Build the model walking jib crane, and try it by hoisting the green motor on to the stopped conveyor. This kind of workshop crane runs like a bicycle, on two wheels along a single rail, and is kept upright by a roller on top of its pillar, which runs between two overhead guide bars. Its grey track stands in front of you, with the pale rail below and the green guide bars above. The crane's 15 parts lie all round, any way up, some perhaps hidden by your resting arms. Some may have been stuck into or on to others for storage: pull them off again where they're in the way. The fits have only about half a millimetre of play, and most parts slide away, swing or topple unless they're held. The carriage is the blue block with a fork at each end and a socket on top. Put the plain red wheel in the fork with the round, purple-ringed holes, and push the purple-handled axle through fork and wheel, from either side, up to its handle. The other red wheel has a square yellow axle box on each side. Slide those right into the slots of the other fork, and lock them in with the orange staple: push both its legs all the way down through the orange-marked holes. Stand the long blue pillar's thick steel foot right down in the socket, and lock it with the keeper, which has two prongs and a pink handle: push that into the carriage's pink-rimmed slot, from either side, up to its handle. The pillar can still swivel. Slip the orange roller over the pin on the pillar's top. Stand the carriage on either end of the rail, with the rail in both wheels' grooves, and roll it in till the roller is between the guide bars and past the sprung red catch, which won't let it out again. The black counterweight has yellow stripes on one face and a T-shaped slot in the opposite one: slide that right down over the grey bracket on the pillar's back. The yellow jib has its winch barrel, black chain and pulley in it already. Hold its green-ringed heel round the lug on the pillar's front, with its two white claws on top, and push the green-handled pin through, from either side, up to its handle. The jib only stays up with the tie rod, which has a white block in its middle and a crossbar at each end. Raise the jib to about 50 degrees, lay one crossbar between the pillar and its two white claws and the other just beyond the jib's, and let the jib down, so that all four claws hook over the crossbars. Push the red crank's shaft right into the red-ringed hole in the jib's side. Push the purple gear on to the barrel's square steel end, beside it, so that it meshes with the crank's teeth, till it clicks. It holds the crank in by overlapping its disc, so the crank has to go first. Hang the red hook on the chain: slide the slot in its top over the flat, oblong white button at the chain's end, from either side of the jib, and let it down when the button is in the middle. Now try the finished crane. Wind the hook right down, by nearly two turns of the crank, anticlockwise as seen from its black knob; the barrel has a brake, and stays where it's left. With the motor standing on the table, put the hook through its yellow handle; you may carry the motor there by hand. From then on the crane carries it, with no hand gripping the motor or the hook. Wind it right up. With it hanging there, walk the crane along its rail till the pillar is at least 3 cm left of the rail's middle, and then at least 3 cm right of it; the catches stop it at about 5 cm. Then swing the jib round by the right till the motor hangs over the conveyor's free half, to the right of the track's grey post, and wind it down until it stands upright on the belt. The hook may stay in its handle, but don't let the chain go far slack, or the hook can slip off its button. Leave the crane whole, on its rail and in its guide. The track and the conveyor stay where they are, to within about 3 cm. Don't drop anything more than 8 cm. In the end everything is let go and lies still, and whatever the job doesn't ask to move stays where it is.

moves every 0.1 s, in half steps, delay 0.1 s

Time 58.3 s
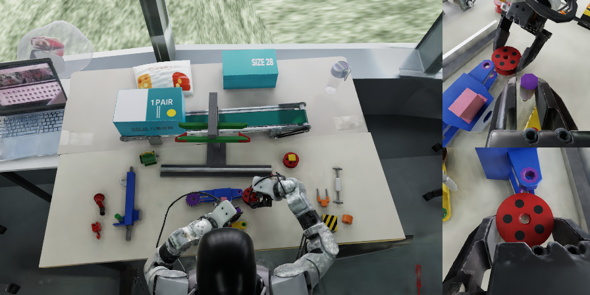C564 R520762331431572508511500599053e566725283 L512748316570551550559499419016e449742272

R502498506
R502498510
R502498513
R502500513
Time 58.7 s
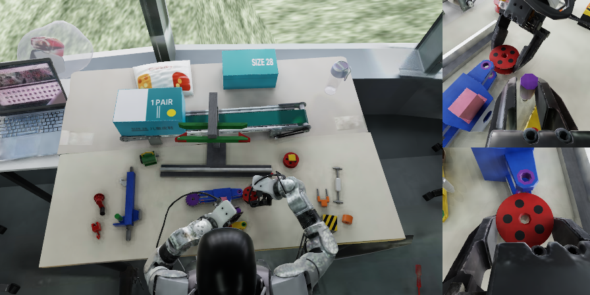C564 R520761333430571508511499599053e565725284 L512748316570551550559499419016e449742272

R504502512498500497490
R505502507
R504502502
hold
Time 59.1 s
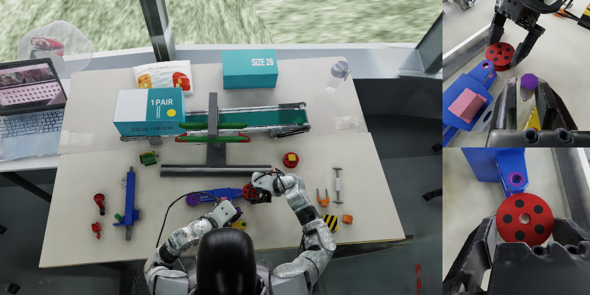C564 R520761334431572508510499599053e564725286 L512748316570551550559499419016e449742272

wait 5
R501502502
R498502501
R496500501
R493500500
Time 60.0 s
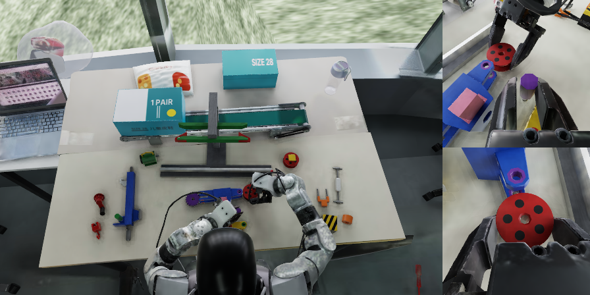C564 R520762334432573507511500599053e564725286 L512748316570551550559499419016e449742272

R490498500
R488498501
R491498501
R493498500
